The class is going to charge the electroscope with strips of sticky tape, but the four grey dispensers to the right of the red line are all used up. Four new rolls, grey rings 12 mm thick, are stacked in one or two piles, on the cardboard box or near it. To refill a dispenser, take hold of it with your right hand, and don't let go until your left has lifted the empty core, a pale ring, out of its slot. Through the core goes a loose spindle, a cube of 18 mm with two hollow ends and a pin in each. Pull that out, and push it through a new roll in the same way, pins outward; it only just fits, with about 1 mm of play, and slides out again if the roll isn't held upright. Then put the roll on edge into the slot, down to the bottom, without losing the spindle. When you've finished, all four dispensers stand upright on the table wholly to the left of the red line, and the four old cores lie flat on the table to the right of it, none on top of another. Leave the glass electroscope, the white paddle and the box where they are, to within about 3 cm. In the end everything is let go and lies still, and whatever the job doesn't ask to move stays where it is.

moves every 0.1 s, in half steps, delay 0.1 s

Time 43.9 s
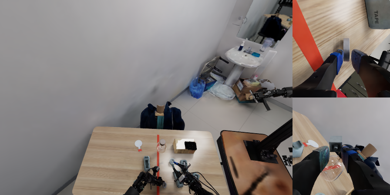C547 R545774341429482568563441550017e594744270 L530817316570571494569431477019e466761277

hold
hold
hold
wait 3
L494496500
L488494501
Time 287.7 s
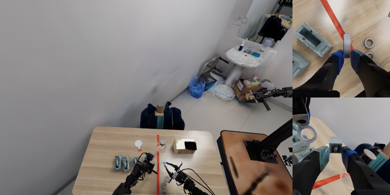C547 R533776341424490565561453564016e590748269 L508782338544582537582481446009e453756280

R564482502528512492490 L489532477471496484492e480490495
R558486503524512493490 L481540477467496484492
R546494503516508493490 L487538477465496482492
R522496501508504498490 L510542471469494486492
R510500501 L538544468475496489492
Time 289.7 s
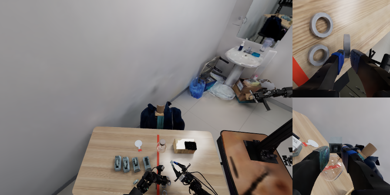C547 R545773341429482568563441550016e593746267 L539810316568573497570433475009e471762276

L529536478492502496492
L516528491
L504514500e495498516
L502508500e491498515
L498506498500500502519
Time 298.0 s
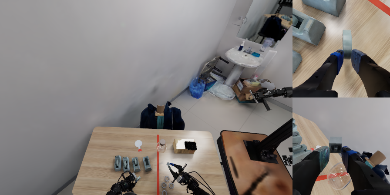C547 R538776339422480559558440556017e589749270 L478805319554572543562500422011e430733262

R451516491502480502490 L550450535500488502490
R452514493502480502490 L552450541500488502490
R454514493502482502490 L557448545500486500490
R454514493502482504490 L559446547502486498490
R458510498502486502490 L560448543502486498490
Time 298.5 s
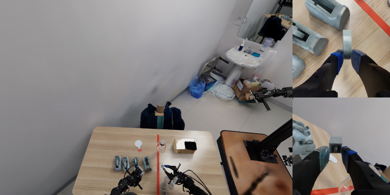C547 R527780336414478546549440563017e583752276 L488796326544578545571501430011e432738264

R464508506502490500490 L560448543500486500490
R468504506500492502490 L560446543500488498490
R474504507500494502490 L556448543504490498490
R480502507 L546456538504492498490
R486500507 L540466528502494498490
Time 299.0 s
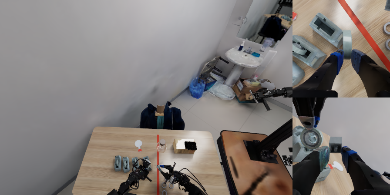C547 R520781337411476539545439565017e578754280 L499786334537580547579501438011e441749272

R490500507 L531472524502494498490
R492502504 L527476519502496498490
R492502504 L521482515502496500490
R492502502 L517484511
R494502504 L515486509500498498490
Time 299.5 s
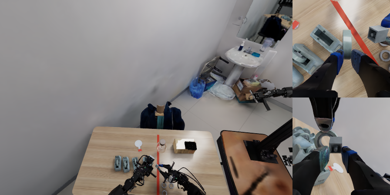C547 R518781338411475539545439565017e576755281 L505782338534580549581501442011e447753279

R494502504 L513488511500496500490
R494502504 L513490511
R494502504 L515488509
R496502502 L508492508
L504496504
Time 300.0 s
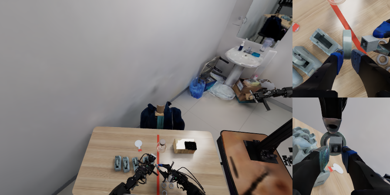C547 R517781338411475539545439565017e575755282 L507779340533580549582501443011e450754282

hold
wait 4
R488506509498500496490
R479510513496502494490
R481506511
R486500507
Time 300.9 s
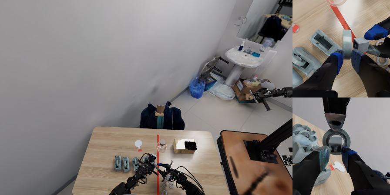C547 R515782340411479540544440566017e574755283 L508779340533580550582501443011e451754282

R490500507
R492500506
R492502506
R494504506498502498490
R496504506498504496490
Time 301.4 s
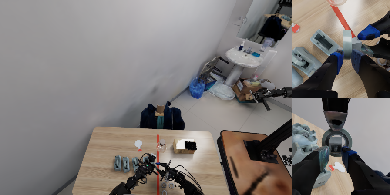C547 R513783342411479540544440566017e573755284 L508779340533580550582502443011e451754282

R496502504491512486490
R496498502487518479490
R498494496483522477490 L508498494
R498494494483524477490 L506498496
R496496494489514487490 L504498498
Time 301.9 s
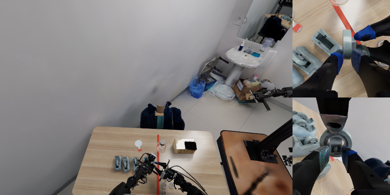C547 R511783343415497553544439567017e579754279 L507779341532580550583502444011e451754282

R496496496498504496490 L504498498
hold
hold
hold
hold
R500498500500500500517
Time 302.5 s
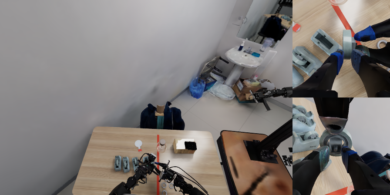C547 R511783343418503557544439566017e582753276 L507779340532581550583502444011e451754282

R500498500500500500517
R500498500500500500512
L500504498
L500504498
L500504498
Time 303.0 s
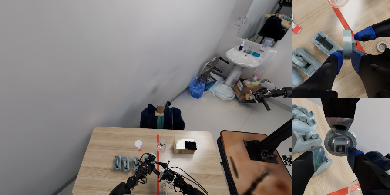C547 R511783342417503556543439567031e582753276 L508779341533580551583502444011e451754282

L500504498
R502500500
R504500498
R508498496
R510500493
R510498491
R513498489 L494498504
R521498483 L494500506500494502490e492492508
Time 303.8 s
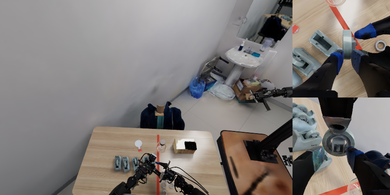C547 R512783341417503556543439567031e583752275 L508779340534580549582501443011e451754283

R533502476 L491504511502490502490e492492508
R541502474496504504500 L487508517502486502490
R545500474494506506500 L483516517500480502490
R543496476491508511500 L483522519498474502490
R543494478489510515500 L485528521498468500490
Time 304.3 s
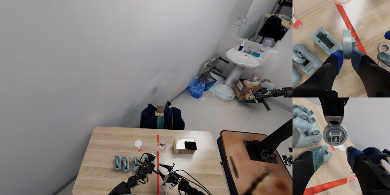C547 R520782337419502559547442567031e588750270 L506781342528581552587501451011e451754283

R539490480485514517500 L485532519496466500490
R539490482483516519500 L487534517496466502490
R537490482483516519500 L489530517494466502490
R539492484483516519500 L491528517492466500490e552522491
R539490484485516519500 L491526519492468500490e559524489
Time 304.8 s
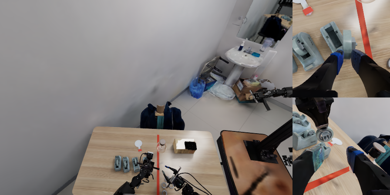C547 R529779334427498569564460566031e592747263 L503788347511583555597502477011e458757283

R539490482485516519500 L493524516492466498490
R537490482483516519500 L491528513488466499490
R537488482483516519500 L489524517490466499490
R535488484485514519500 L487516523494468498490e558508501
R531492484489512515500 L491512521494474498490e560508497
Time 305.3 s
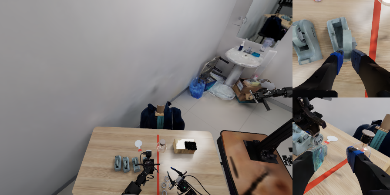C547 R538776331439497579578482560031e595743258 L501795350497587549600502503012e469760283

R523494487491508513500 L499514510492478496490
R514498491494504506500 L500512502494488498490
R512496493494504506500 L492504508498490500490
R514496493494506508500e501494484 L491500511500488500490e524500499
R516496491494506508500e501492482 L491502511500486500490e530500498
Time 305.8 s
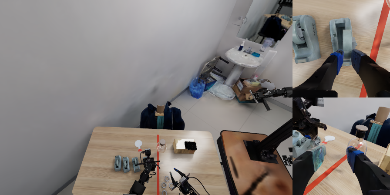C547 R543775330444498583583492556031e597740255 L500797352492589544599501515012e477761284

R516498491492506506500 L496506506498488498490
R512496491494504506500 L496508504496490498490
R512496493494504506500 L492506506498488500490
R508500494 L492500508500492500490
R504500496 L494498506
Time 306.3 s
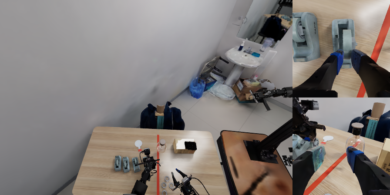C547 R546774329448499586586499552031e597738252 L500799353490591541598501522012e481761284

R502500496 L492496506e508500498
L492496504e508500498
L496500502
hold
hold
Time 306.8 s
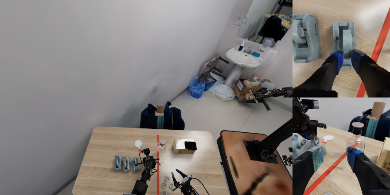C547 R546774328448499586586500552031e597738252 L500798354490591541597501523012e482761284

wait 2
L502500494
L505500488
L509502479500498498490
L513504477
L513504479
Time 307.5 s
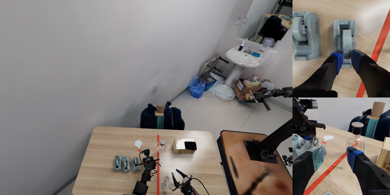C547 R546774328448499586586500552031e598738252 L500798352489590542597500525012e482761282

L511504481
L509502485e513502481
L509502483e515502479
L513502481500500496490
L507502486
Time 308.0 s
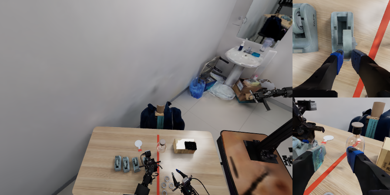C547 R546774328448499586586500552031e598738252 L502799349489590542597500524012e484762279

L504502492
hold
hold
hold
L498502506
L495502512
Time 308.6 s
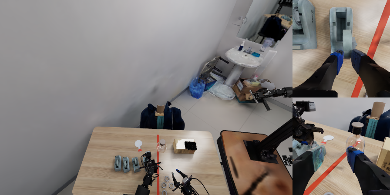C547 R546774328448499586586500552031e598738252 L503799347490590542597499524012e485762278

L489504519
L487500525500498500490
L487500523
L489500521502498500490
L491500517
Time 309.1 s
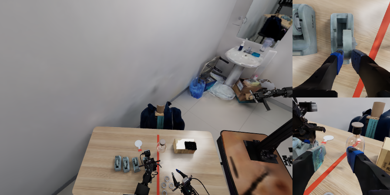C547 R546774328448499586586500552031e598738252 L501800351490590541597499526012e485762280

L491500515
L489500517500498502490
L489500515
L493498510
L494498506
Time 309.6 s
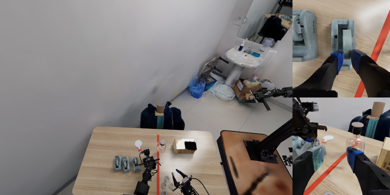C547 R546774328448499586586500552031e598738252 L500800353490590541596499526012e485761282

L496500504
L496500504
L496500502
L496498502
hold
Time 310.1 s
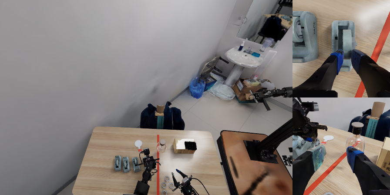C547 R546774328448499586586500552031e598738252 L500800354489590542596499527012e485761283

hold
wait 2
L496502500498502500490
L494502498496504500490
L492508498494502500490
L494516500492502498490
